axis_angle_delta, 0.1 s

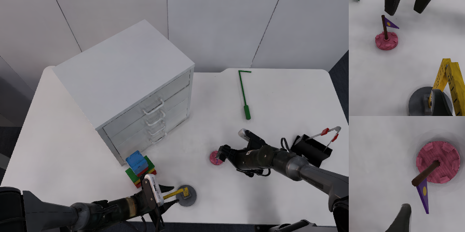R 241 -185 92, 25 32 -92, -38 -84 -39, 84. L 117 18 148, 32 -81 -50, -93 -36 -1, 33. Camera -11 6 892, 48 0 -88, -1 -100 -1

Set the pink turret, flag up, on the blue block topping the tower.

right position: 0.2 0.1 0.4; rotation: -0.37 -0.56 0.74 13.5; gripper: 8.5
left position: 0.0 0.0 0.0; gripper: 3.4
